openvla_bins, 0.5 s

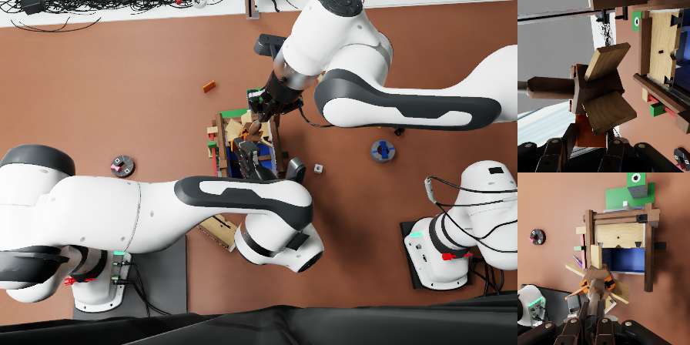R 13 -133 836, -33 36 87, 94 0 35, 13. L -51 -66 905, -45 -70 56, -5 64 77, 37. Camera 1171, -1 -35 -94

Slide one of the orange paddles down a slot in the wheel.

128 128 128 128 128 128 1 128 128 128 128 128 128 0
